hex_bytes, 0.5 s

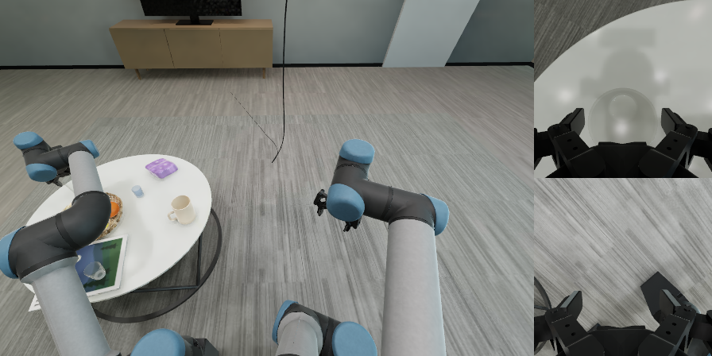R 217 630 419, 1 100 -1, 76 -1 -65, 85. L -920 794 749, -12 97 20, 85 0 53, 85. Camera 881, 0 72 70, 100 0 0

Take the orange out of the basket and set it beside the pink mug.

80080080080080080000180C817724800800800016
